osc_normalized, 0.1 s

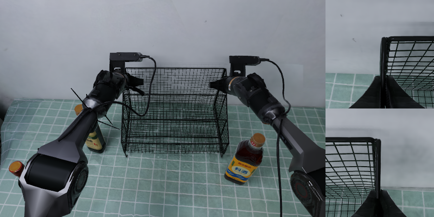R 569 -136 208, 71 4 -70, 4 -100 -1, 2. L 563 216 213, 72 4 -69, 4 -100 -1, 2. Camera 4 59 794, 61 3 -79, 4 -100 0

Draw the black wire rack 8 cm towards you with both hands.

[-0.033, -0.001, 0.001, 0.000, 0.000, 0.000, 1.00, -0.034, 0.000, 0.001, 0.000, 0.000, 0.000, 1.00]
